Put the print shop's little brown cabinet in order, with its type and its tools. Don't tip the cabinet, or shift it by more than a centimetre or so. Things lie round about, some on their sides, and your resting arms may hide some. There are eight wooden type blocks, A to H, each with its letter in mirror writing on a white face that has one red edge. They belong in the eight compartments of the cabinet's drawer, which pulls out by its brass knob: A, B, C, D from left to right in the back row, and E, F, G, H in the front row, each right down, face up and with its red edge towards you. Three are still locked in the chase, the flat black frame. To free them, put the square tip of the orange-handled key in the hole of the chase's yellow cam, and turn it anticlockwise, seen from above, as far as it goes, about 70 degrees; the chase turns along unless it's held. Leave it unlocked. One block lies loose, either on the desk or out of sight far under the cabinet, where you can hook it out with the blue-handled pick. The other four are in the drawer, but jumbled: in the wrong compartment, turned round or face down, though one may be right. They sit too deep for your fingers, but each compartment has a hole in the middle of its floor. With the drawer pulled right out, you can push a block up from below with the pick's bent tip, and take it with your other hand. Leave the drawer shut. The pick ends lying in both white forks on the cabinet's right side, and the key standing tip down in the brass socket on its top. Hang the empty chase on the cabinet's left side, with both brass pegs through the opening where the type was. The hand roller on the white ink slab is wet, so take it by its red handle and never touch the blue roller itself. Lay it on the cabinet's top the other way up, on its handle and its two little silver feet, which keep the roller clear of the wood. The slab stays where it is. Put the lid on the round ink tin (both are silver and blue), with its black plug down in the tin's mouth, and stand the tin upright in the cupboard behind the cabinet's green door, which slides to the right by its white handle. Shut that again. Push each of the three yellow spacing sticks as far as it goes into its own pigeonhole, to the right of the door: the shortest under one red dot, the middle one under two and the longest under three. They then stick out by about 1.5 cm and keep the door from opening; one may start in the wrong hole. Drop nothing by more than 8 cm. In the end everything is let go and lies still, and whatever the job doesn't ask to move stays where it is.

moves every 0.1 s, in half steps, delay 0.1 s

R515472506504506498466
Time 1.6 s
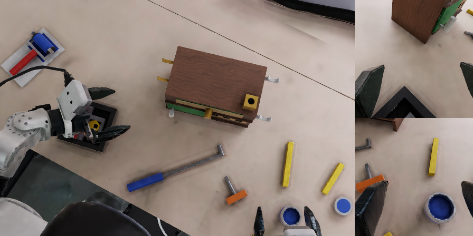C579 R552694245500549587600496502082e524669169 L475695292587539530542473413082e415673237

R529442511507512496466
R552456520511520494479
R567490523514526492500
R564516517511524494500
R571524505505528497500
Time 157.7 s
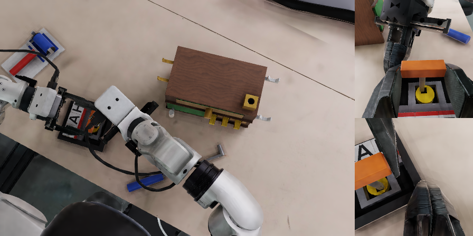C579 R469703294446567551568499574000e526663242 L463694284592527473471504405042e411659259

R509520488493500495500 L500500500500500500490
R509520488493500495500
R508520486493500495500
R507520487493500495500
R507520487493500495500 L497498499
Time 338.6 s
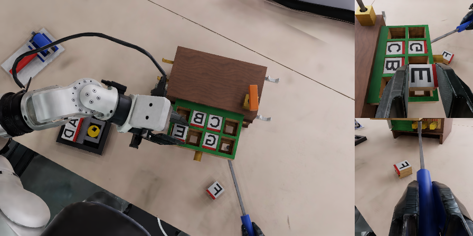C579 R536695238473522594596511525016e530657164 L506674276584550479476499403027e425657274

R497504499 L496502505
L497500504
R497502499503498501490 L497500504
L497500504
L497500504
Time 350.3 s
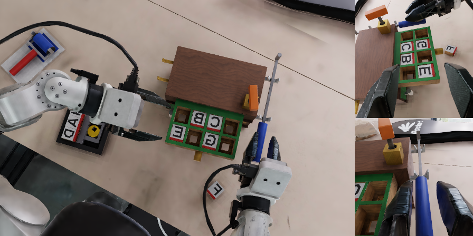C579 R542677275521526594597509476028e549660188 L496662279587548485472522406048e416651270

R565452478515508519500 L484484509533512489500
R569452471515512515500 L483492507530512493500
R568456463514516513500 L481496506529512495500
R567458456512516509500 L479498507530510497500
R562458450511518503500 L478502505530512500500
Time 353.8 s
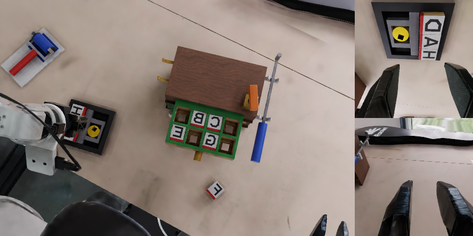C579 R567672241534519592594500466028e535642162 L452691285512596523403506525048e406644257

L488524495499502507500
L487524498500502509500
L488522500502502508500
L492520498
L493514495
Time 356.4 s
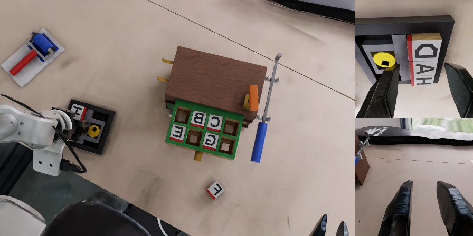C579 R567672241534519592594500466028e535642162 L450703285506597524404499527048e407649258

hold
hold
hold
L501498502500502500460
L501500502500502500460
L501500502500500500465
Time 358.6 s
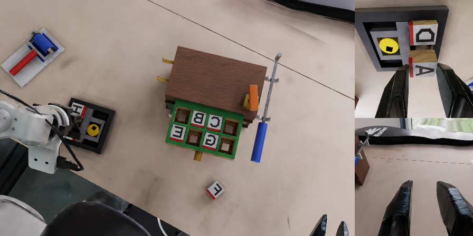C579 R567672241534519592594500466028e535642162 L450697286506597525404499528027e407645259

hold
hold
L514478517501506497490
L529456537503512494490
L547460549501522493490
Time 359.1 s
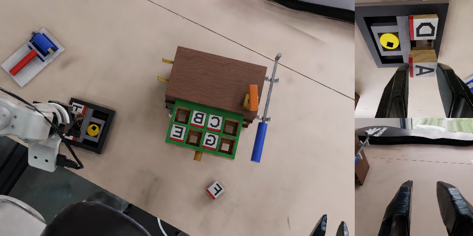C579 R567672241534519592594500466028e535642162 L451694289507596527405499530027e408644261

L554484545496526493490
L536506528492522498490
L528526519489524504490
L536524528492530507490
L531516527498524505490
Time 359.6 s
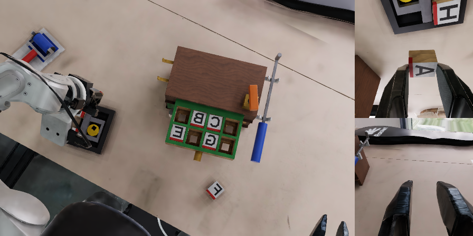C579 R567672241534519592594500466028e535642162 L463689298518595524412505547027e415644271

L519524522499522510490
L520524521500524509490
L531518524501524506490
L519522517501518506490
L511522512503512505490
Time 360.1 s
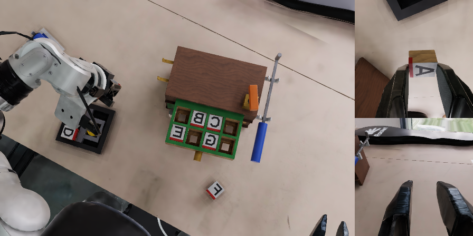C579 R567672241534519592594500466028e535642162 L469694303518597519422502562027e425651277

L511520512504510503490
L511514512504508500490
L513510511504506500490
L511508512504506500490e509492509
L512510509503506501490e509490509
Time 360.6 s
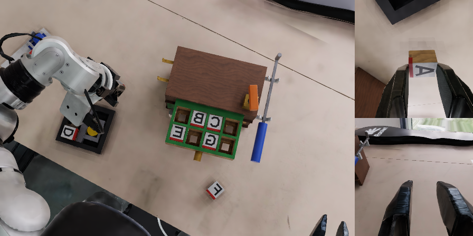C579 R567672241534519592594500466028e535642162 L471698304517597518425501566027e429653278

L511510512504506503490
L511508508
L510500506
L506496506
L507494505
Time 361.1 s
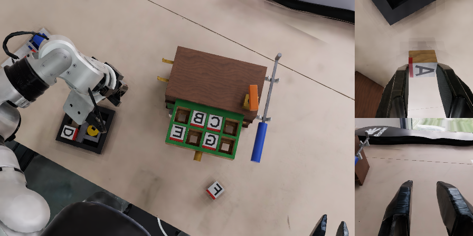C579 R567672241534519592594500466028e535642162 L472701304517597518426500568027e430653279

L507494505
L507494505
L506496503
L505498502
hold
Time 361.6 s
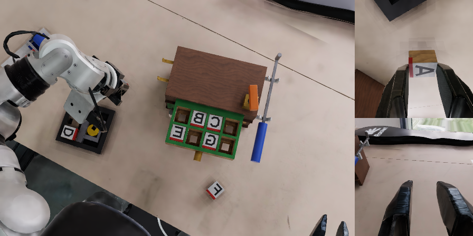C579 R567672241534519592594500466028e535642162 L472700305517597518427500568027e430653279

hold
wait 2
L500506500496500502490
L499512498494500506490
L496512497495500507490
L495514498497500506490
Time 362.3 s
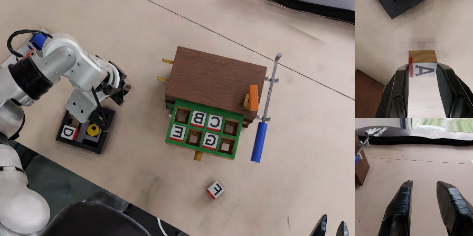C579 R567672241534519592594500466028e535642162 L473701305516597517427500569027e431653280

L496516500
L496514502e496490502
L496510500e494488501
L493506499
L498504496
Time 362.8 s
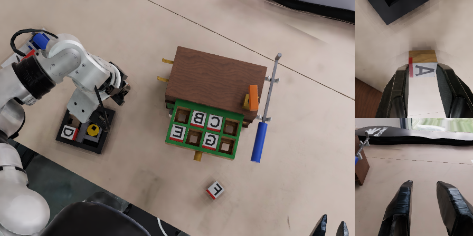C579 R567672241534519592594500466028e535642162 L472703305514598516427499569027e432652280

hold
L496500500
hold
hold
hold
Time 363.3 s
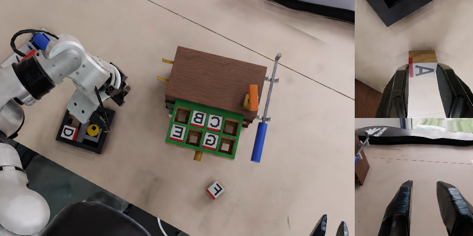C579 R567672241534519592594500466028e535642162 L472703305514598517427498569027e432652280

hold
L499500498499500498522
L499500498499500498522
L500500500499500498519
hold
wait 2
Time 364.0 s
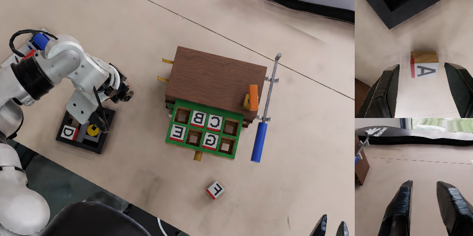C579 R567672241534519592594500466028e535642162 L472703305515598516428500569048e431651280

hold
L504468495496498493500
L508438489492494486500
L520430482483490473500
L532444476476490465500
L536458478475488463500
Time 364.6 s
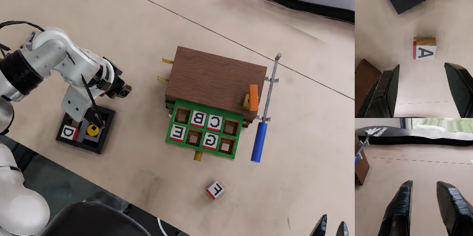C579 R567672241534519592594500466028e535642162 L473695304522597512425509565048e429648280

L533462482476486461500
L532468483476484461500
L533466484476484461500
L533464486476484461500
L532464487476484461500
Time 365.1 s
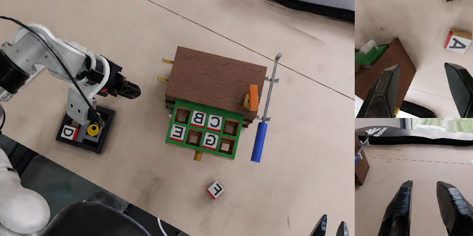C579 R567672241534519592594500466028e535642162 L480688300549587499426542552048e425647278

L530466488476484461500
L528464489476482461500e482498487
L527462492476482461500e481498486
L526462493477482462500
L526466490474482462500
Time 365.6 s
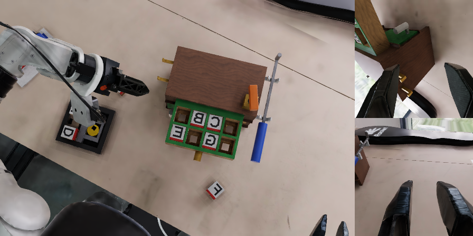C579 R567672241534519592594500466028e535642162 L484683298568573493433566535048e422648276

L522462495475480463500
L520460498475480463500
L518460499474480464500
L514460501474478464500
L514462501473478467500
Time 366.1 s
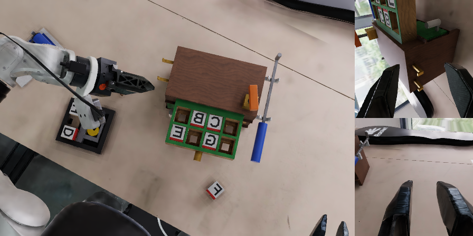C579 R567672241534519592594500466028e535642162 L488678297585553493448585512048e418650272

L512462505473476467500
L511460508473476467500
L507462508473476467500
L505462509474476469500
L503466510472476470500
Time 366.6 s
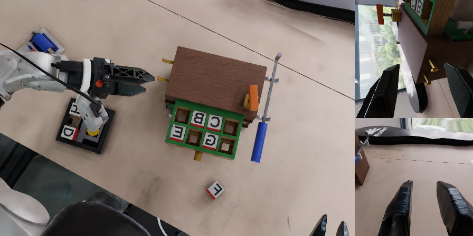C579 R567672241534519592594500466028e535642162 L489673298594533500467594487048e415652269

L502468512470476471500
L500476509480484479500
L502484504489492488500
L503490501496498493500
L502492499
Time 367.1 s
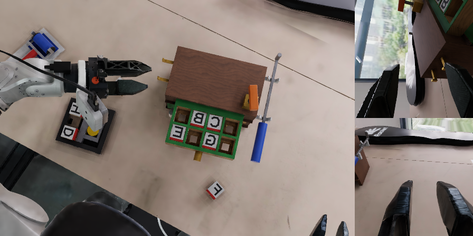C579 R567672241534519592594500466028e535642162 L489669299597521508482594471048e413653266

L502494499
L500494500
L500496500
hold
hold
